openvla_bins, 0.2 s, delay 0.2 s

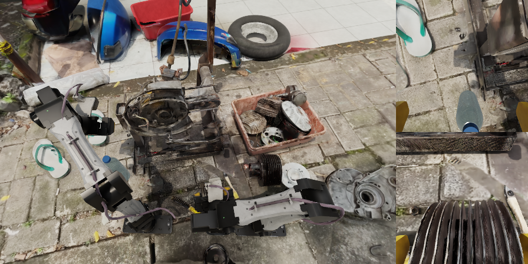R 54 241 831, -13 -27 95, 98 -17 9, 94. L -373 -17 769, 3 8 100, 100 1 -3, 94. Camera 939, -2 -54 -84

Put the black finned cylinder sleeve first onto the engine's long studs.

128 128 128 128 128 128 255 128 128 128 128 128 128 255
